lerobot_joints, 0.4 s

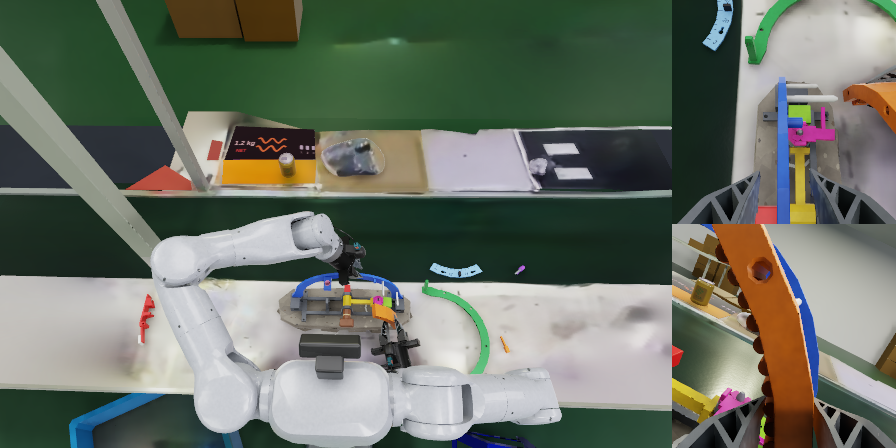R joints -74 -26 -13 -124 5 -6 -87, 268 -156 165, 99 11 -2, 11 -90 43, 22. L joints -22 -58 25 -104 -80 38 -29, 370 -57 266, 1 -50 -86, -100 -1 -1, 27. Camera -124 -32 1317, 53 4 -85, 3 -100 -2
{"right_j1.pos": -73.6, "right_j2.pos": -26.2, "right_j3.pos": -13.4, "right_j4.pos": -123.5, "right_j5.pos": 5.1, "right_j6.pos": -6.1, "right_j7.pos": -87.0, "right_grip.pos": 27, "left_j1.pos": -21.9, "left_j2.pos": -58.5, "left_j3.pos": 25.1, "left_j4.pos": -104.2, "left_j5.pos": -79.6, "left_j6.pos": 37.5, "left_j7.pos": -28.6, "left_grip.pos": 32}

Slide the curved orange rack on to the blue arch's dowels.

{"right_j1.pos": -79.3, "right_j2.pos": -26.1, "right_j3.pos": -6.0, "right_j4.pos": -122.6, "right_j5.pos": 5.0, "right_j6.pos": -6.5, "right_j7.pos": -84.2, "right_grip.pos": 0, "left_j1.pos": -21.9, "left_j2.pos": -58.5, "left_j3.pos": 25.1, "left_j4.pos": -104.2, "left_j5.pos": -79.6, "left_j6.pos": 37.5, "left_j7.pos": -28.6, "left_grip.pos": 31}
